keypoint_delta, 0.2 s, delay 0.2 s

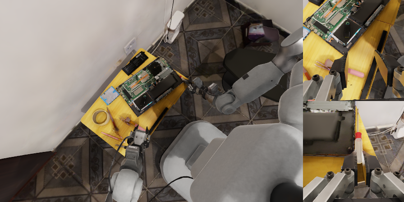R 210 950 305, -50 64 59, 76 -1 65, 11. L -41 766 16, 11 79 60, 98 0 -19, 38. Camera 965, 0 98 18, 100 0 0

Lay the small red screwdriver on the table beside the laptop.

R501500500488500490511500510 L500500500504500499496500500
